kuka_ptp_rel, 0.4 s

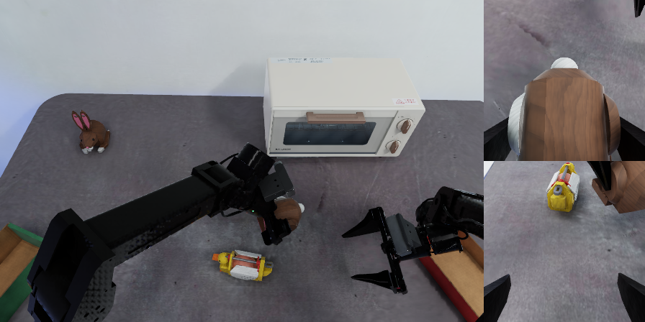R joints -17 106 61 -70 -56 -121, 274 -239 73, 1 87 -50, 100 -1 0, 87. L joints -42 122 98 -32 19 28, 364 -98 86, 16 -58 -80, -97 -26 0, 74. Camera 3 -5 739, 62 -1 -79, -1 -100 1

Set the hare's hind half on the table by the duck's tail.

R: GRIP(87.5)
L: PTP_REL {A1 -4.14, A2 -0.46, A3 -3.91, A4 3.17, A5 1.10, A6 1.71}
L: GRIP(33.1)
